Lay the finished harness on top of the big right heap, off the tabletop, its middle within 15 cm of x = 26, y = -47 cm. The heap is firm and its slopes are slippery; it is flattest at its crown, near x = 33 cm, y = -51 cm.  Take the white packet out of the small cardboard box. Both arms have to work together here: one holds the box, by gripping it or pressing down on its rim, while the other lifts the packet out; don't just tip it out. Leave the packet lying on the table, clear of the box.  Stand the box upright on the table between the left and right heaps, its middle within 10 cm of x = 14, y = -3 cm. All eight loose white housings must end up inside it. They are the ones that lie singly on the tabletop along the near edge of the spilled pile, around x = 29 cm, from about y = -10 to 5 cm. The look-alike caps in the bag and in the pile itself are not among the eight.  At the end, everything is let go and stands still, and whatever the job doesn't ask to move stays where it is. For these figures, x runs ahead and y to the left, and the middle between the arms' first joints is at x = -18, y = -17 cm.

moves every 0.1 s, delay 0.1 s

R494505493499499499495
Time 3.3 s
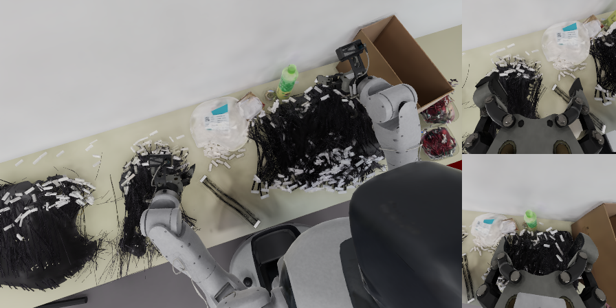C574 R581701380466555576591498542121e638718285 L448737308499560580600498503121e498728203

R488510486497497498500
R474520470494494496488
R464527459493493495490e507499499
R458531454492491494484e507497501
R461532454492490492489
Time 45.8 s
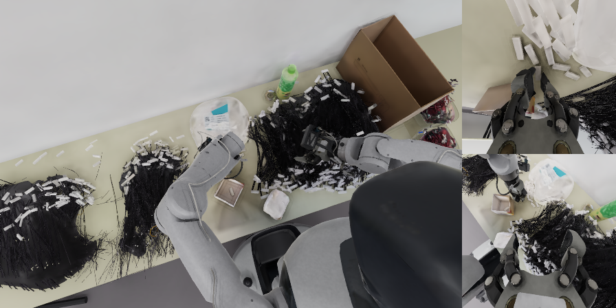C574 R555730323429564529537499593089e676681288 L494783315500600500568500573009e465667262

L500450485501480500500
L502461466501474498500e466477471
L501477450501470498500e468479468
L496498443498474500500
L497511450498481500500
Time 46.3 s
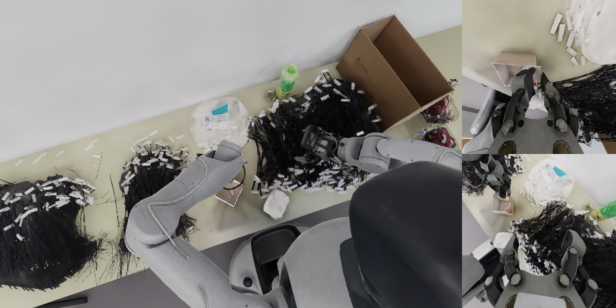C574 R555730323429564529537499593089e676681288 L494768298500600501527499596009e453660252

L500525470499490500500
L500536484499496500500
L500531494
L501522495
L501511498
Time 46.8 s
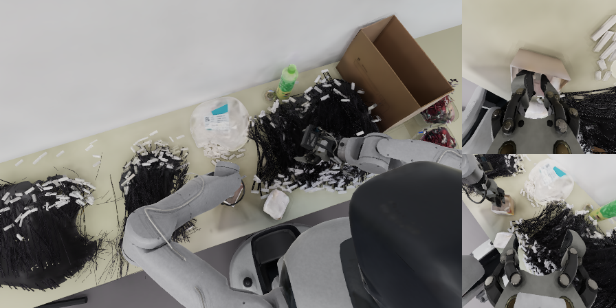C574 R555730323429564529537499593089e676681288 L494781290500600501518499598009e451665249

L501504498
hold
hold
L500489500499500500511
L500478500499500500511
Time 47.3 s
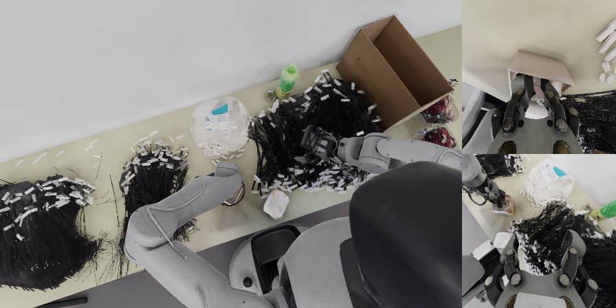C574 R555730323429564529537499593089e676681288 L494781289500600500518500598011e451664250

L503466512501495500507
L507460521501489500500
L514474541501480499500
L520490556501472500500
L521507560501474501500
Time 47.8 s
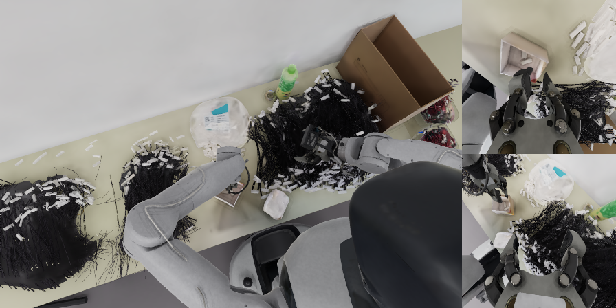C574 R555730323429564529537499593089e676681288 L499768304500600500488500599018e456662254

L522517559501479500500
L518526549500484500500e541540524
L516530542500488500500e542545517
L511526520499493499500
L505518504
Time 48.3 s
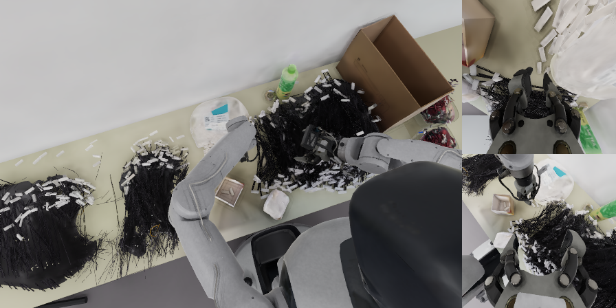C574 R555730323429564529537499593089e676681288 L508779327499600501462499593018e474675266

L500508500
L500503499
hold
hold
L500504499
L499508499
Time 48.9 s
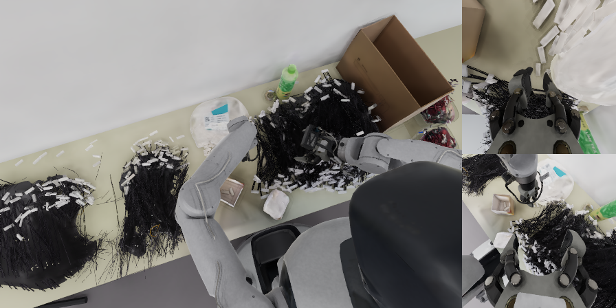C574 R555730323429564529537499593089e676681288 L508781328499600501462499592018e477678267

L499510498
L499510497
L500510498e501512496
L500509499e502513496
L502507498
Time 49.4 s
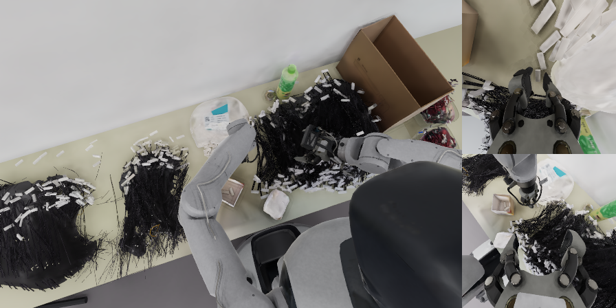C574 R555730323429564529537499593089e676681288 L507786327499600500462499593018e478681266

L501504499
L501501500500500500488
L501500500500500500488
L501500500500500500494
hold
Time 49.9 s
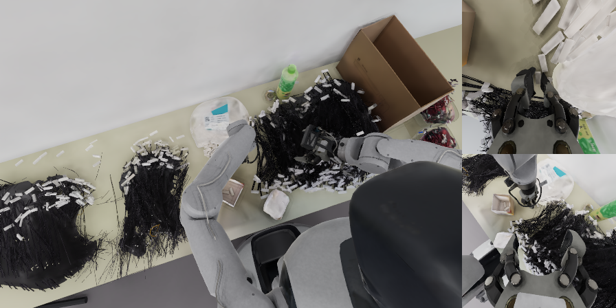C574 R555730323429564529537499593089e676681288 L507787327499600500462499592009e477682266

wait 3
L499491498
L499482496
L495468485
L492460473501501499500
L488463461501502499500e452486469
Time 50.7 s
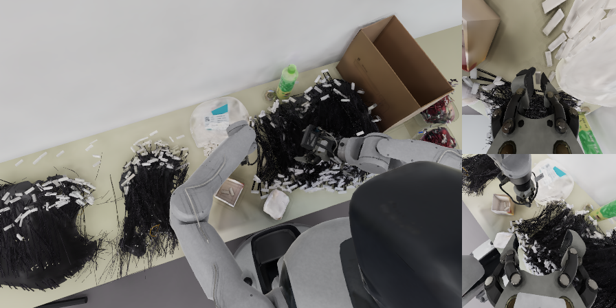C574 R555730323429564529537499593089e676681288 L506776320499600500462499593009e468678261

L487469453500503500500e455491463
L488483446
L487492444500503499500
L488505453
L491515464
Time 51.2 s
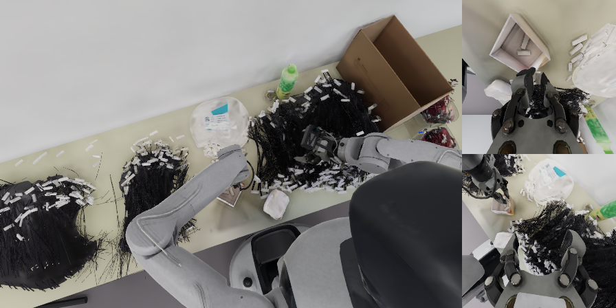C574 R555730323429564529537499593089e676681288 L499768296499600501466499594009e450674246

L496527478
L498534490
L500528496
L500519497e504514498
L500510499e502510497
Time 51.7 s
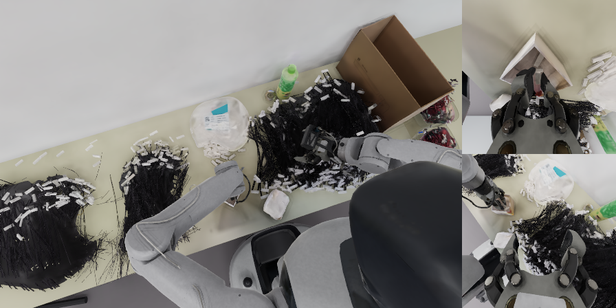C574 R555730323429564529537499593089e676681288 L498781290499600501466499594009e449678242

L500504499
hold
hold
hold
L500490500500501500511
L500481500500501500511
